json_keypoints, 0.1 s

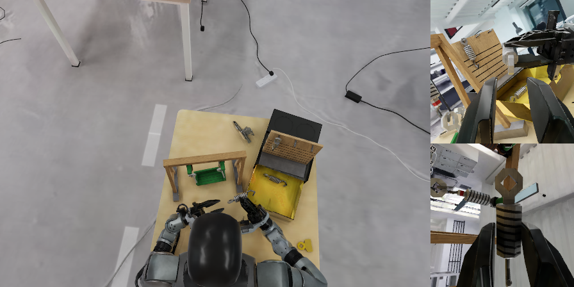R 233 -73 154, 59 72 36, -54 2 84, 20. L 205 1 133, 35 -89 28, -75 -45 -49, 26. Camera 9 22 1073, 42 1 -91, 7 -100 2
{"right": {"points": [162.2, -159.4, 111.0, 243.6, -72.9, 137.6, 222.0, -72.3, 171.3]}, "left": {"points": [162.8, 107.9, 99.5, 188.0, -9.5, 122.1, 222.2, 11.1, 144.6]}}

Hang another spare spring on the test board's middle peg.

{"right": {"points": [162.2, -159.4, 110.8, 238.1, -72.8, 145.9, 227.3, -72.5, 162.8]}, "left": {"points": [162.5, 109.9, 99.0, 188.2, -7.4, 121.4, 222.4, 13.2, 143.5]}}
